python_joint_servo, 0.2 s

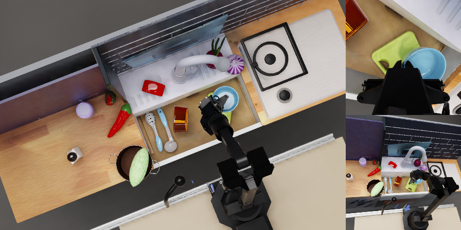R joints -1 12 41 -26 33 -11, 259 -42 -9, 3 -22 -97, 51 -84 21, 5. Camera 189 117 1278, 8 -2 -100, -37 -93 -1
arm.servo_j([-0.020, 0.211, 0.723, -0.454, 0.579, -0.186])
arm.gripper.move(0.005)

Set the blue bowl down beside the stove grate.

arm.servo_j([-0.134, -0.006, 0.771, -0.350, 0.660, -0.493])
arm.gripper.move(0.000)
